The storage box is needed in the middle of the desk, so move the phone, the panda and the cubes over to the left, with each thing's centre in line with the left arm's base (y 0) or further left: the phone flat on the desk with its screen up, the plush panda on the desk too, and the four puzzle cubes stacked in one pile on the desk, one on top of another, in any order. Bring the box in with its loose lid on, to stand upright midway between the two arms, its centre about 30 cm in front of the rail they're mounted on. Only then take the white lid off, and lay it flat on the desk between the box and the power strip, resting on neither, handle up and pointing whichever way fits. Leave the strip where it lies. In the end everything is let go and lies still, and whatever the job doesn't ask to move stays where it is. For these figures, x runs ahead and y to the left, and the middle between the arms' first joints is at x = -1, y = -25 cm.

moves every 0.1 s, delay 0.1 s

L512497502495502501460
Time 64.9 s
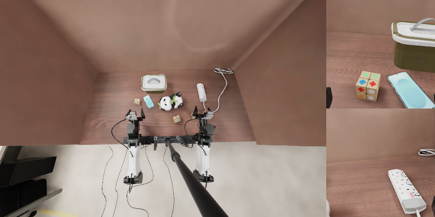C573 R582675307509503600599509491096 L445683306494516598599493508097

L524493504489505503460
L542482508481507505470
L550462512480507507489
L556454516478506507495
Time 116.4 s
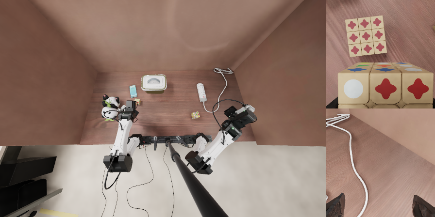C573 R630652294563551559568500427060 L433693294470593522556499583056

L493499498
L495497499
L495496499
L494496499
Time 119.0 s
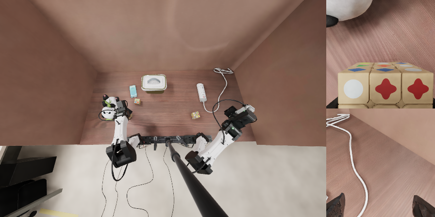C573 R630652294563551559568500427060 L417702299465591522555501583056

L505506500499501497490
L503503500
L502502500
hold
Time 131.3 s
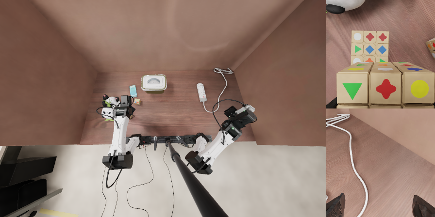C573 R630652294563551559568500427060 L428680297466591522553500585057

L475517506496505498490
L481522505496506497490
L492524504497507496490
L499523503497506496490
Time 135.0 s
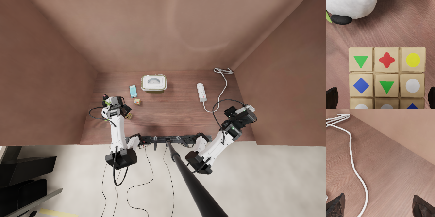C573 R630652294563551559568500427060 L420682296470593520557501582085

L521465535503530502492
L531481545501536501500
L536491550500539500500
L535504548500540499500
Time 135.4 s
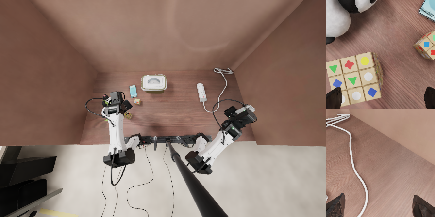C573 R630652294563551559568500427060 L426673306475592529577500564078

L532512543501541499500
L527524535500541500500
L524535527499543500500
L520550517496542500500
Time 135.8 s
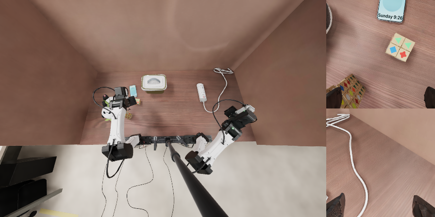C573 R630652294563551559568500427060 L433678319488591539595499531078

L517554513497541499500
L512548512497529499500
L510540512498519498500
L508523509499510498500
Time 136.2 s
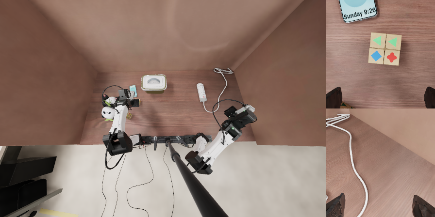C573 R630652294563551559568500427060 L437694325501592539600500498078

L506512503499506498500
L504504502500504498500
L503503503500503499500
L503503502
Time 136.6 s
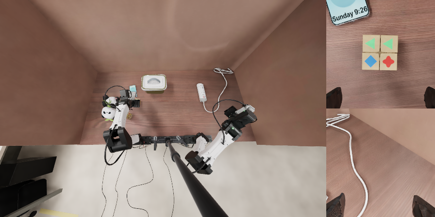C573 R630652294563551559568500427060 L438698325503593538600499493078

L503503502
L503502502
L502502501
hold
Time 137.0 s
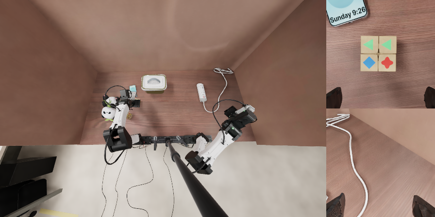C573 R630652294563551559568500427060 L438698326504593538600499491078

hold
hold
hold
L498510505
L496520510
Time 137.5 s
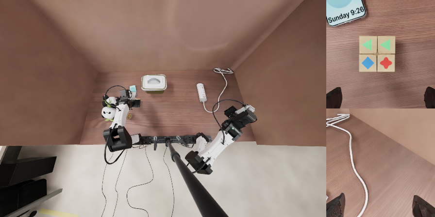C573 R630652294563551559568500427060 L438698326505592538600499491078

L498535512
L499543512498501499500
L500540511
L502534508
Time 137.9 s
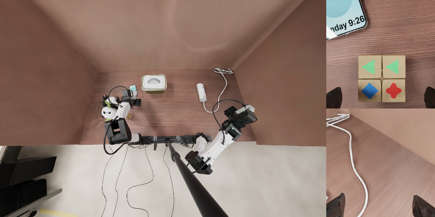C573 R630652294563551559568500427060 L437709333505592540599499490078

L502525506498500499486
L501520504498499500486
L501512501498499500493
L501507499
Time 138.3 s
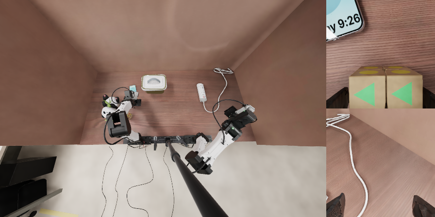C573 R630652294563551559568500427060 L437718335505592539599498490065

L501503499
L501502499
L501502499
hold
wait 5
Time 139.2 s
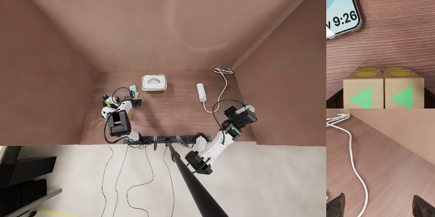C573 R630652294563551559568500427060 L438719335506592538599498490065

hold
L500500500500500500466
L500500500500500500466
L500500500500500500483
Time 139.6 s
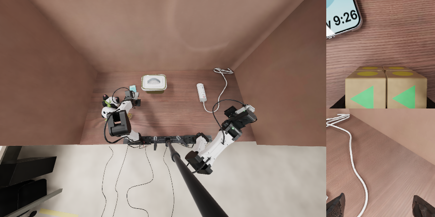C573 R630652294563551559568500427060 L437719335505592538600498490049

L500500500500500500482
L500500500500500500482
L499482503502499500490
L499464507503499500490
L499443502504493500490
L498424503507489501490
L496410498511484502490
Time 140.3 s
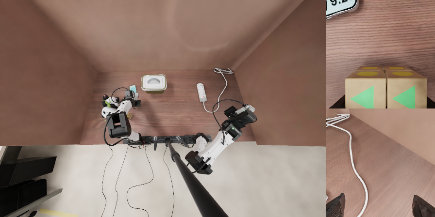C573 R630652294563551559568500427060 L438714330505595530600496493049

L495408490511481503490
L496417476509480502490
L496423469509479502490
L496429462509479502490
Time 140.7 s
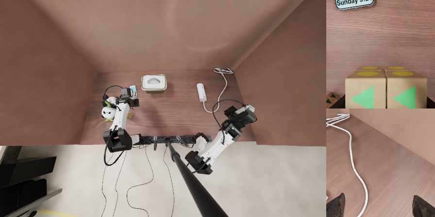C573 R630652294563551559568500427060 L439692321499595531600498510049

L497432457509480502490
L496434454509479503490
L495436452510479503490
L487446456510477503490
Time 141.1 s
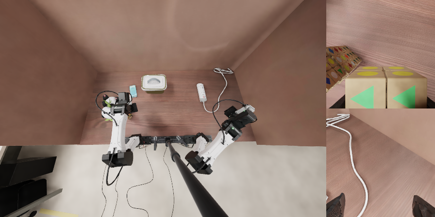C573 R630652294563551559568500427060 L440676302492595529596500528049

L480455459510476503490
L475477479508482502490
L473494496507488502490
L481498503505495502490
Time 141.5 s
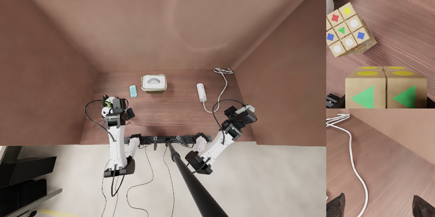C573 R630652294563551559568500427060 L436666291484594531588500547049

L492501499
L498498498
L498496499
L498496499
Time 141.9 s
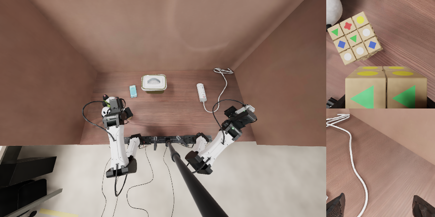C573 R630652294563551559568500427060 L433667292482593532587500550049

L499496499
L500496499
L500496499
L500497499
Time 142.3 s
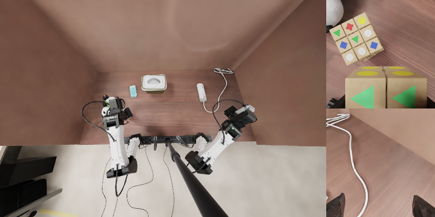C573 R630652294563551559568500427060 L432667291481593532587500549049

hold
hold
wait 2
L490500507
L480500513
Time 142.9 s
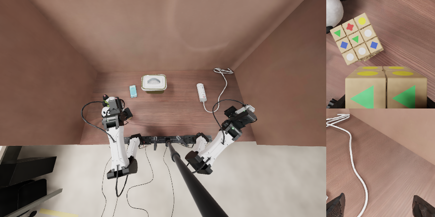C573 R630652294563551559568500427060 L432666291482592534587499549049

L472502519
L469502522500503500490
L472507520500504500490
L477513516499504499490
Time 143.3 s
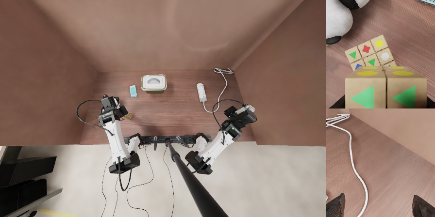C573 R630652294563551559568500427060 L422669296480593533585499553049

L487516511499504499490
L495520506498504499490
L501520501498503498490
L502518499498502498490
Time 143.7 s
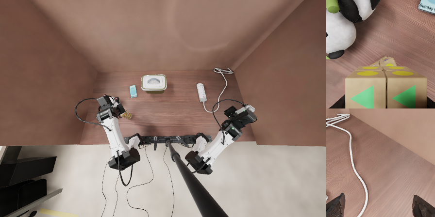C573 R630652294563551559568500427060 L417673300480592534586499551049

L502511499
L503506498
L502503499
L502503499
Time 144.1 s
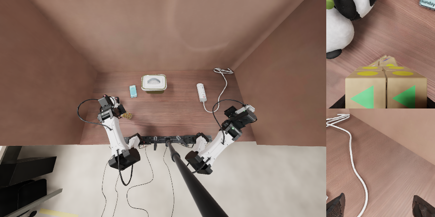C573 R630652294563551559568500427060 L417675300482592534587499550049

L502503499
L502503499
L502503499
L502503499
L501503499
L501502499
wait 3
L500501500500500500530
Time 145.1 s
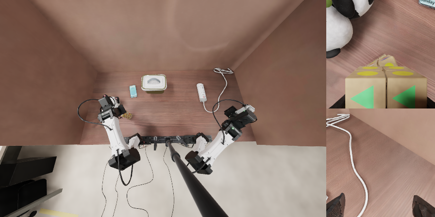C573 R630652294563551559568500427060 L417676300482592534587499549049

L500500500500500500530
L500500500500500500521
hold
hold
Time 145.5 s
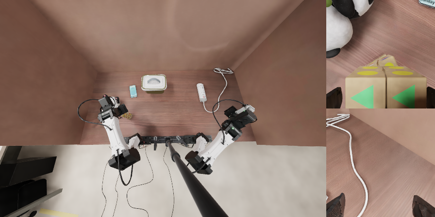C573 R630652294563551559568500427060 L417676300482593534587499549078

hold
R490505507500500505484 L500485499
R479510514500499510484 L501470498501500501500
R463516526501499519492 L500451500503500501500
R454517534502501525500 L498439504505499502500
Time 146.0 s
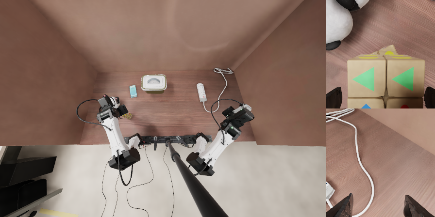C573 R625656297557556560570504429044 L418673297484594531587499549078

R449520540503503530500 L501455521503496491466
R447521541503505532500 L504475540502492481466
R445521542503506533500 L508498559501488471484
R443521543503506534500 L513510568501486466500
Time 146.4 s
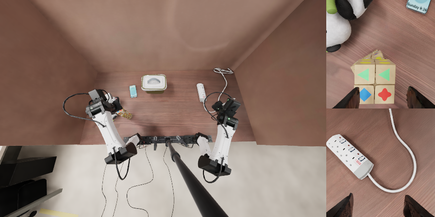C573 R607665310533573560570524433044 L418661303493595530585490552045

R439523544503505536500 L517515574502484464500
R436521546503503537500 L520517577502484463500
R433521547503502538500 L523519578502484463500
R431521546501501539500 L523520580502484463500
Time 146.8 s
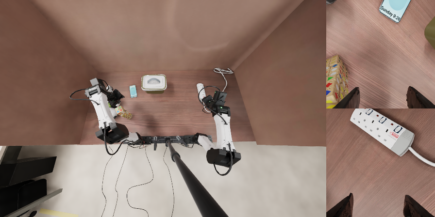C573 R588675325508580559557545432044 L420670325522594528568465565045

R429522544500500540500 L524522578502485462500
R428523543499499540500 L524523577501485461500
R427524542498498540500 L525528570500485460500
R426527538496497540500 L526531566500485460500
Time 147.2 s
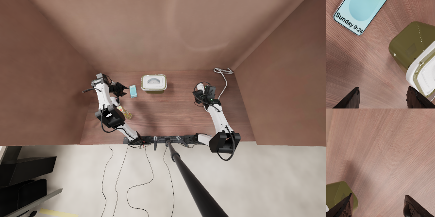C573 R568683342478575563538566435044 L424682349549581533540445573045

R426530535494496540500 L527536554499486460500
R426531533492496540500 L527539544498487460500
R428532531491495539500 L530533529496491468500
R431529530491495538500 L534530515492494474500
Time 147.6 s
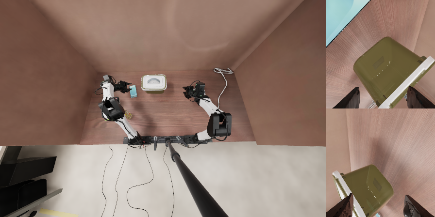C573 R547693358450559563512577438044 L427696367566559546510433573045

R443521524492496529500 L529518507492497483500
R455517517491497520500 L521508503493499488500
R471508509493498512500 L513505501495499492500
R483501505496499507500 L509507501496500494500
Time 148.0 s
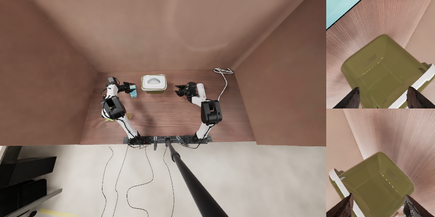C573 R532702366434546559494575434044 L433700369572551546498435576045

R490498502498499504500 L508507500497500495500
R492498502 L508507500497501496500
R492499502 L507507500497501497500
R492499501 L506506501
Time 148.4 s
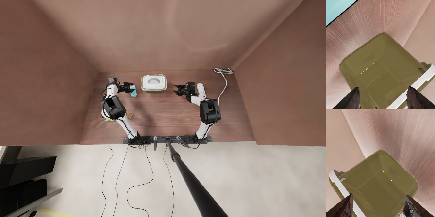C573 R530702367433545559490573432044 L434701369574550546495436577045

R493500500 L503502501
R495502499 L501498501
R498501500 L499497501
L499497502
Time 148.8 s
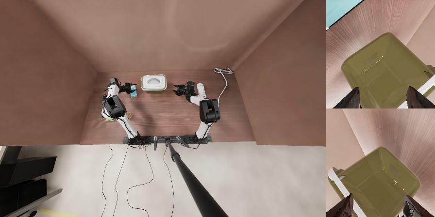C573 R528702367431545557490573432044 L436702369575549544495438578045

L499497502
L499497502
L498497502
L498497502
L499497502
hold
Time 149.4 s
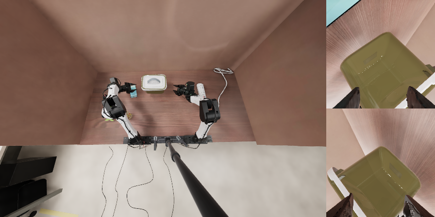C573 R528702367431544557490573432044 L436702369575549544495438578045

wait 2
R491506507 L509506506
R482511514 L519512511
R471518521 L532521515
R466522524 L542532512494499498500
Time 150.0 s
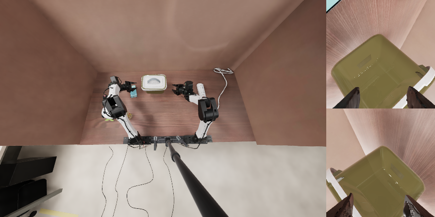C573 R524703370430543556491573433044 L438701374574548547497432573045

R468517520499503499500 L541535505490498497500
R472511515499504499500 L536533498488497497500
R480504509500504499500 L525524493489496498500
R486500506500504499500 L517517491491496499500
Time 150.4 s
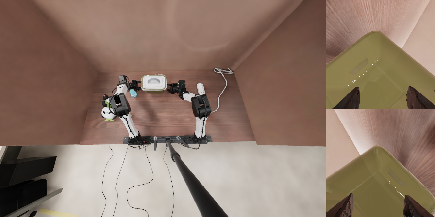C573 R511708375428544554493573432044 L452706378576547546498432574045

R490500503500504499500 L515511489493496500500
R489499502500504499500 L517504490495497500500
R493496494 L519495483496498500500
R496492485 L521484477
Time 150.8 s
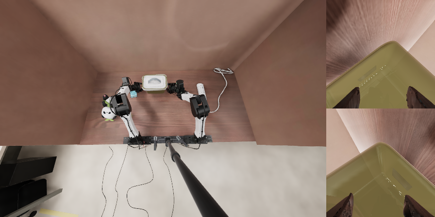C573 R509708376432545558491573433044 L454712377574550546494437577045

R500490475 L525478471
R502487466499497501500 L527477469
R507484456500496501500 L532479459501502498500
R511483448501495502500 L536480450501502497500
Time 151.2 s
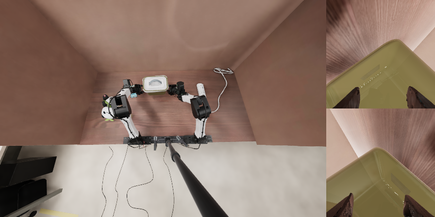C573 R512709371434547559491572432044 L457711369571552547494438578045

R514483443501494503500 L540482443500502497500
R515483443502493503500 L541483441500502496500
R514483441502492503500 L540485441500501496500
R512483440503491503500 L539486440500501495500
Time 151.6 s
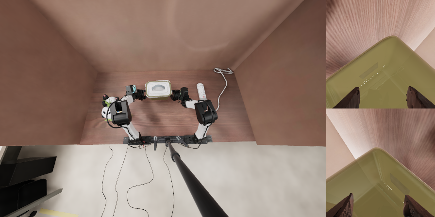C573 R520709356436549559490571431044 L465709354569553549494437577045

R511483440503490504500 L538488439499501495500
R511484439503490504500 L538489439498501495500
R510485439503489504500 L537490439498502495500
R509485438503489504500 L537491439499502496500
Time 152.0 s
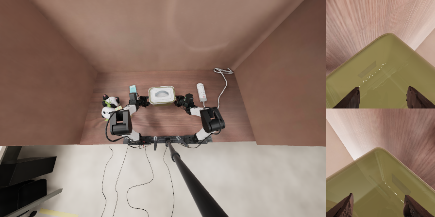C573 R529708340436549559491571430044 L473708336568553550492437577045

R505486445504488505500 L533492446500502496500
R502487450503488505500 L529493452499502496500
R497488456503488505500 L525495460499502495500
R495488459503488505500 L523495463500503495500
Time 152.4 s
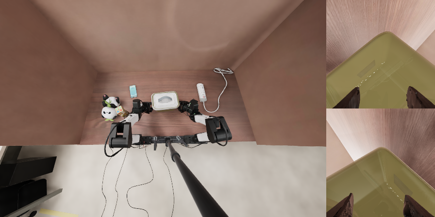C573 R536707326436549559491572431044 L480706322567553552491437577045

R496491470502488505500 L513498474500504495500
R498495480502488505500 L504499484500505495500
R502498485502489505500 L497501489500505496500
R507503486501491504500 L491505489500504496500
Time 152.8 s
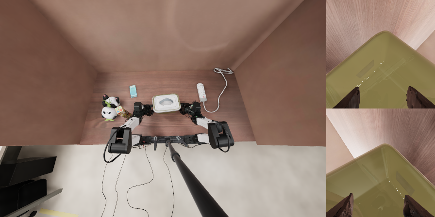C573 R538706322433547557493573432044 L482706317568552552489437577045

R504504487500493502500 L493506490501504498500
R503504489500495501500 L496505491
R502504491500497500500 L498505492
R503505493 L497505493
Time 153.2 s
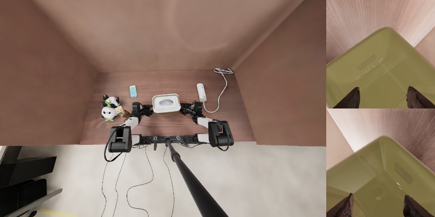C573 R538705320427544553495574432044 L481706316571550550490437577045

R504505493 L496506493
R504505494 L496506494
R503505494 L497506493
R502504494 L498504495
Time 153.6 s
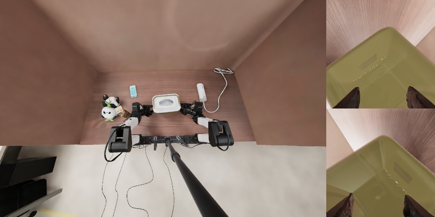C573 R539706320427544553495574433044 L481707315571550549491437577045

R501503496 L499501498
R501500498
hold
hold
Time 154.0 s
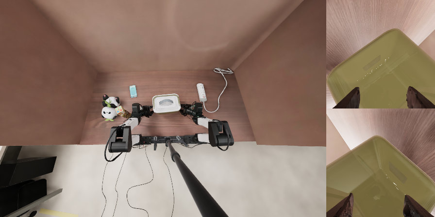C573 R539707318427545552496573432044 L481708314571550549491438578045

hold
hold
hold
hold
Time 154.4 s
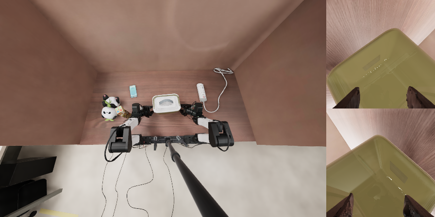C573 R539706318427544552496573432044 L481708314571550549491438578045

hold
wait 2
R513490502502500500500 L489495493
R525480504504500499500 L477489487501499500500
R529469505510496495500 L480482488509504509500
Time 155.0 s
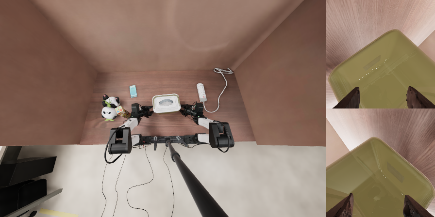C573 R542707317428547552494570429044 L478707313570551550489439579045

R524460507516490492500 L491478493517510519500
R511456508523483485500 L496476497522514526500
R501455509527477478500 L493474503525514531500
R495456510530473474500 L491471506527515534500
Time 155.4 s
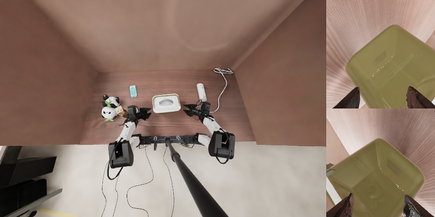C573 R550699315429551548504572431044 L474702307566556550504431572045

R494458512531472473500 L489470507528514536500
R492462512530471472516 L488471506527514537500
R491465511529470472516 L487471505527513537500
R491466512529470473508 L486471505526513537500
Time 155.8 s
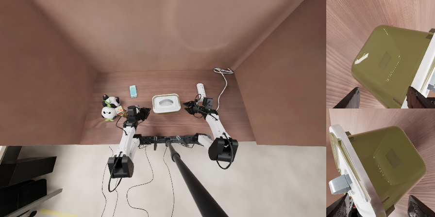C573 R548688314429558539538579452055 L472695306555563556537422551045

R490469513528469474500 L485470504526513537500
R488471513527469475500 L485469503526513537500
R487473514526468475500 L485468502526512537500
R486473514525468476500 L486467501525512537500
